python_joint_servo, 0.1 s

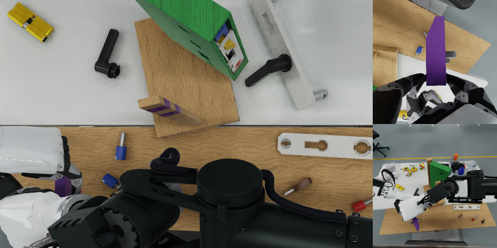R joints 83 -7 9 97 -127 12 26, 208 127 261, 11 20 -97, -53 84 12, 29, tips -3 111 204, -4 161 210, -13 120 143, -34 125 144, -52 130 146. L joints -54 59 -18 -100 82 -38 -30, 221 140 238, -71 -37 -60, 55 -83 -13, 18, tips 11 116 205, 12 155 209, 20 119 144, 41 125 145, 59 131 146. Camera 317 -162 859, 6 22 -97, 12 -97 -21
right.servo_j([1.452, -0.118, 0.156, 1.691, -2.216, 0.208, 0.452])
right.gripper.move(0.029)
right.move_thumb(-0.003, 0.111, 0.204)
right.move_index(-0.004, 0.161, 0.210)
right.move_middle(-0.013, 0.120, 0.143)
right.move_ring(-0.034, 0.125, 0.144)
right.move_little(-0.052, 0.130, 0.146)
left.servo_j([-0.944, 1.030, -0.312, -1.743, 1.437, -0.655, -0.519])
left.gripper.move(0.018)
left.move_thumb(0.011, 0.116, 0.205)
left.move_index(0.012, 0.155, 0.209)
left.move_middle(0.020, 0.119, 0.144)
left.move_ring(0.041, 0.125, 0.145)
left.move_little(0.059, 0.131, 0.146)

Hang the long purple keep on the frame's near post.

right.servo_j([1.450, -0.120, 0.153, 1.693, -2.216, 0.206, 0.452])
right.gripper.move(0.037)
right.move_thumb(-0.003, 0.112, 0.204)
right.move_index(-0.004, 0.160, 0.210)
left.servo_j([-0.943, 1.032, -0.314, -1.747, 1.432, -0.650, -0.518])
left.gripper.move(0.000)
